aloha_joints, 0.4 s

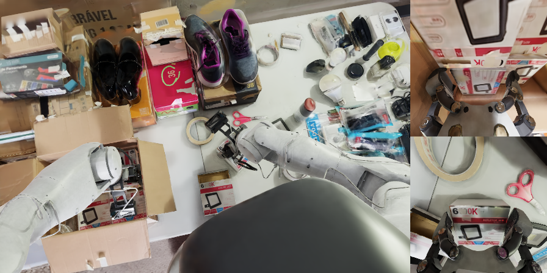R joints -60 -51 39 -98 -48 25 64, 396 -172 24, 32 11 -94, 34 -94 0, 119. L joints -19 -66 52 -87 133 -23 35, 418 194 100, 0 0 -100, 24 97 0, 119. Camera 184 26 1061, 25 -12 -96, -42 -91 0
[-0.337, -1.155, 0.914, -1.521, 2.324, -0.400, 0.614, 0.99, -1.050, -0.887, 0.676, -1.718, -0.834, 0.438, 1.122, 0.99]

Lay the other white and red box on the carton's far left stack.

[-0.425, -1.120, 0.914, -1.588, 2.322, -0.415, 0.656, 1.00, -1.031, -0.855, 0.691, -1.796, -0.825, 0.462, 1.187, 1.00]
